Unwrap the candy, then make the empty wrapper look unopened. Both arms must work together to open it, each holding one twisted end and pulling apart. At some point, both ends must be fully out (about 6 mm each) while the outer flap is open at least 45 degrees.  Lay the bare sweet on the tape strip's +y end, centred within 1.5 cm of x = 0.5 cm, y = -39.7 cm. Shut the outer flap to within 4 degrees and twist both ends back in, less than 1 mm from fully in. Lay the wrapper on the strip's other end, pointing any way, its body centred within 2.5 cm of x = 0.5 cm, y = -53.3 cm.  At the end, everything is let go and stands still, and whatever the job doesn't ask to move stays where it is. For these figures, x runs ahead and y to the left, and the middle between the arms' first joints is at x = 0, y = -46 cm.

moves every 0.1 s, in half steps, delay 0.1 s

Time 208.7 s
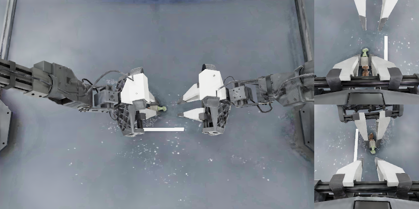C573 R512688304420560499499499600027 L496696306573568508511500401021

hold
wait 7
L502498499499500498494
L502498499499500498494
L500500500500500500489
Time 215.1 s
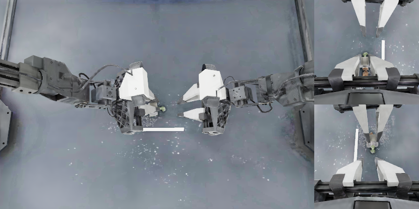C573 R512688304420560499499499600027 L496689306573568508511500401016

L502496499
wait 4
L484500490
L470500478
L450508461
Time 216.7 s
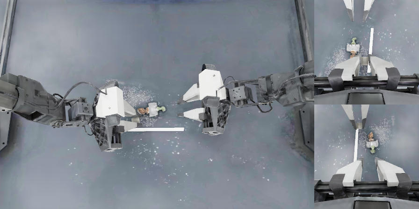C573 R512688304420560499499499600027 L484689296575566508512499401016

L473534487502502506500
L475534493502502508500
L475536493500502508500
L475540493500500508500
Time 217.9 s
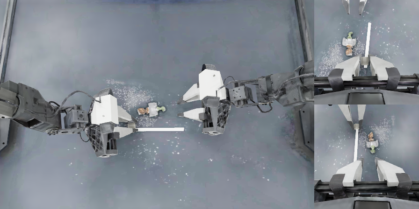C573 R512688304420560499499499600027 L482693293575565508511500401016

L481526500500502508500
L481526500500500508500
L481526500500500508500
L479526500500500508500
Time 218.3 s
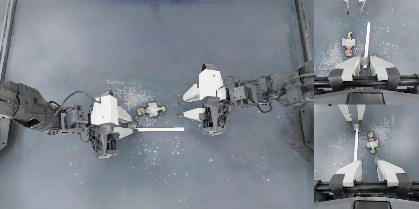C573 R512688304420560499499499600027 L482693293576565508511500401016

L480526502500500508500
L479526500500500508500
L482526501500500508500
L479528500501500510500
L481526500500500508500
L481526500500502508500
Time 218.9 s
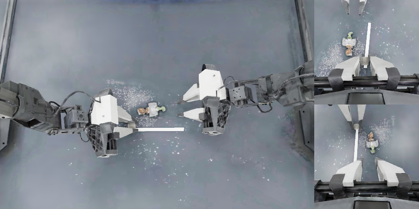C573 R512688304420560499499499600027 L482693293576565509512499401016

L481526500500502508500
L481526500500502508500
L481526500500500508500
L481526500500500508500
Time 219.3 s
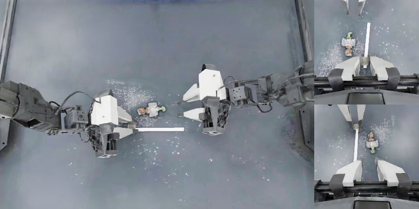C573 R512688304420560499499499600027 L482693293576565508511500401016

L479526500501500510500
L480526502500500508500
L479526500500500508500
L479526500500502508500
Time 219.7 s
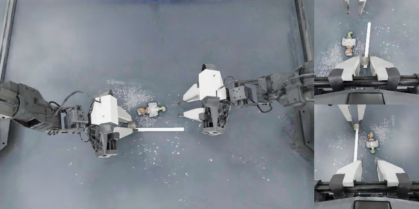C573 R512688304420560499499499600027 L482693293576565508511500401016

L481526500501502510500
L481526500500500508500
L481526500500500508500
L482526501500500508500
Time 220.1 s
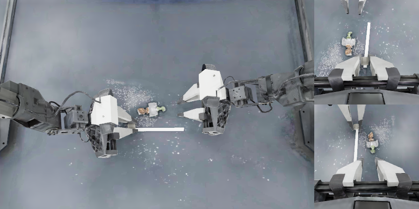C573 R512688304420560499499499600027 L482693293576565508511499401016

L482524501500500508500
L481524500500500508500
L479528500500500508500
L477530501500500508500
L475532499501502510500
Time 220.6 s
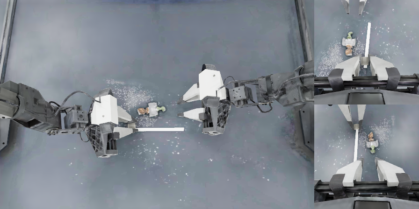C573 R512688304420560499499499600027 L482693293576565508512499401016

L474534497501502510500
L475532499500502508500
L477530501500500508500
L479526500500500508500
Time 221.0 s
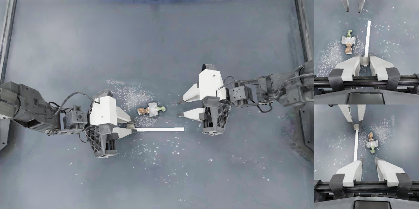C573 R512688304420560499499499600027 L481694293576565508511500401016

L479526500500500508500
L479526500500500508500
L479526500500500508500
L479526500500500508500
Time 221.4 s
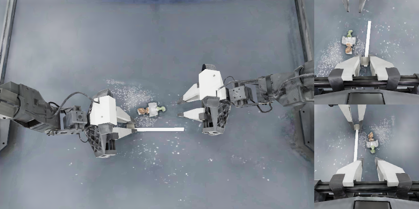C573 R512688304420560499499499600027 L481694293576565508511500401016

L479526498501502510500
L479528498501502510500
L481526500500502508500
L479526500500502508500
L479524500500500508500
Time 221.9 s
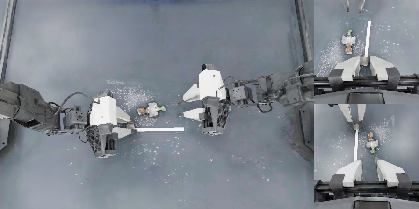C573 R512688304420560499499499600027 L481694293576565508511500401016

L479526498501500510500
L481524500500500508500
L481526500500502508500
L481526500500502508500
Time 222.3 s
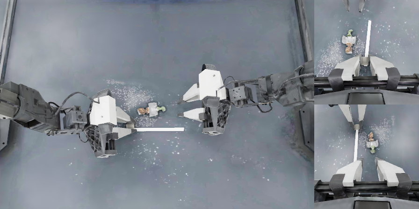C573 R512688304420560499499499600027 L481694293576565508511500401016

L481524500500500508500
L479526500500500508500
L481524500500500508500
L481524500500500508500
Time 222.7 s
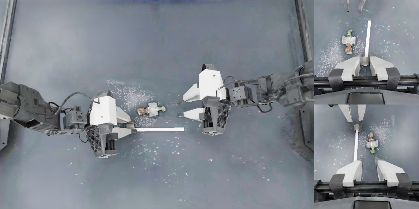C573 R512688304420560499499499600027 L481694293576565508511499401016

L479526500501500510500
L479526500501502510500
L480526498500502508500
L481524500500502508500
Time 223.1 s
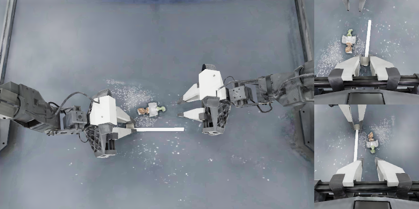C573 R512688304420560499499499600027 L481694293575565508511500401016

L483524499500502508500
L481524500500500508500
L480524498500500508500
L481524500500500508500
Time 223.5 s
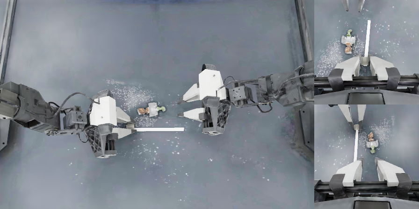C573 R512688304420560499499499600027 L481694293575565508511500401016

L481524500500500508500
L481524500500502508500
L479528498500502508500
L476532497500502508500
L474536497500500508500
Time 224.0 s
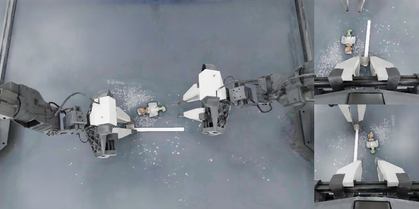C573 R512688304420560499499499600027 L481695293576565508511500401016

L472536498500500508500
L474532497500500508500
L476530497499500509500
L477528499499502511500
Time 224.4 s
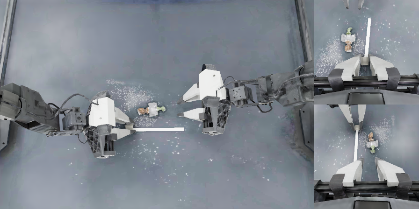C573 R512688304420560499499499600027 L480696293576565508511500401016

L479526498501502510500
L477526501501500510500
L479524500500500508500
L479524500500500508500
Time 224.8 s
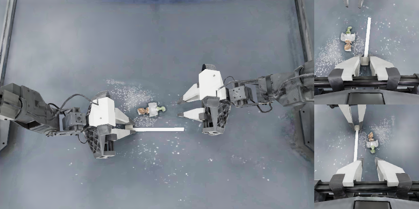C573 R512688304420560499499499600027 L480696293575565508511499401016

L479524498500502508500
L479524498500502508500
L481524500500502508500
L479524500500500508500
L479524500500500508500
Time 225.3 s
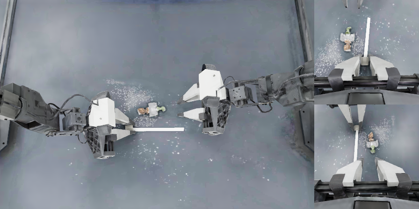C573 R512688304420560499499499600027 L480696293576565508511499401016

L479524500500500508500
L479524500500500508500
L479526500500500508500
L480524502500500508500
L479524500500500508500
L479526500501502510500
R497502503500500500506 L479526500501500510516
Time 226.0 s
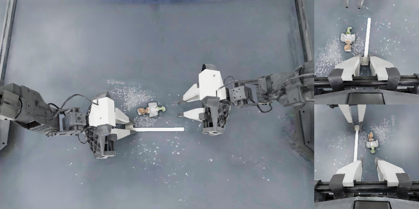C573 R512688304420560499499499600027 L480696293576565508511499401016

R492504502500498500506 L479526500500500508516
R489506505500498500508 L479524500500502508512
R481506506501498502505 L480524498500502508500
R477506507501496502507 L479508500500500508500
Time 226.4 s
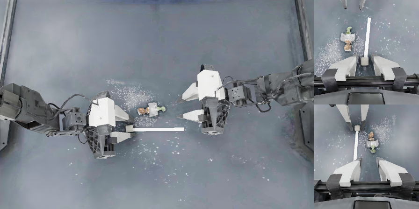C573 R511689304421561499497499600035 L480696293576565508511499401031

R475508508498496501505 L479492500502500506500
R473508508498494501508 L480472502501500502500
R473508508501494502506 L482460501502502499500
R473508508501494502508 L482464510502502499500
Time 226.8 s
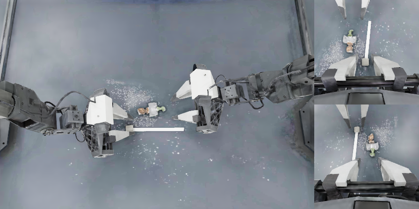C573 R508690305421561496494499600043 L480691293576564508511499401032

R473506508501496502506 L482470518501502498500
R481504506 L483488520
R485502505499498502505 L484500530
R487502504 L486508529501498504500
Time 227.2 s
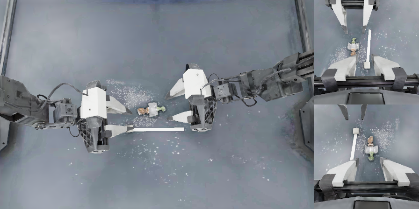C573 R505692306421561494491499600052 L480684295579560507510500400032

R485500507498498501500 L485512532501498502500
R487500504 L487512525
R490498503 L487514521501500504496
R492500502 L487516521
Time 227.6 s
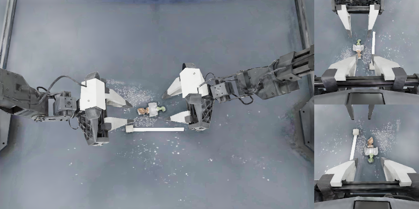C573 R503693306421561492490499599054 L480683299580559508510500401031

R493500504 L488518522
R491500505 L490516522501500502500
R491500505501500502500 L490518522
R491498505 L491518517
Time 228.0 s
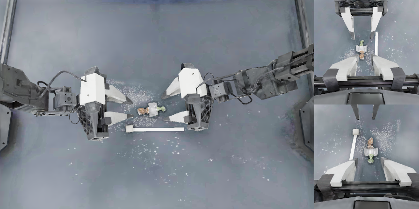C573 R502693306421561492489499599054 L480682302582557508510500400029

R493498504 L486524510500498506500
R495496504 L485524507499498509500
R493494504 L487524504498498507500
R495496504 L487526504499498509500
